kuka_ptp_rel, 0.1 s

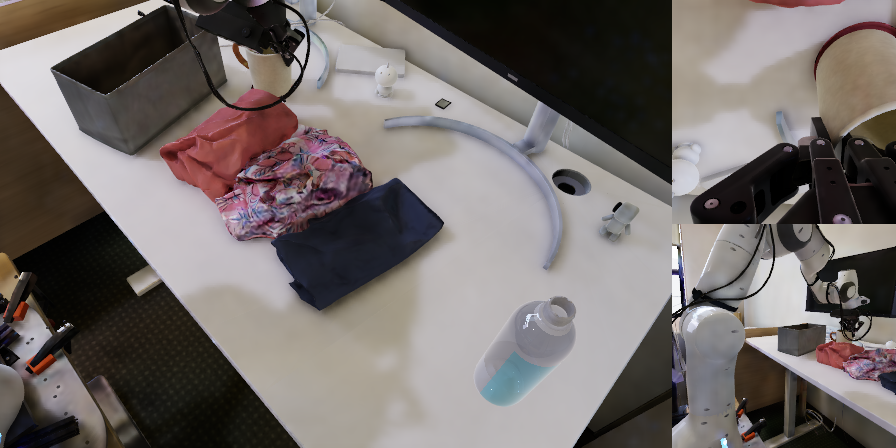R joints 4 23 5 -99 -2 145 -1, 743 119 91, 37 7 -93, -20 98 0, 9. Camera 232 -529 582, 46 44 -78, 72 -70 3

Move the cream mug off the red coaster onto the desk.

PTP_REL {A1 -0.48, A2 0.49, A3 -0.33, A4 2.10, A5 0.24, A6 -1.55, A7 -0.25}
GRIP(0.5)
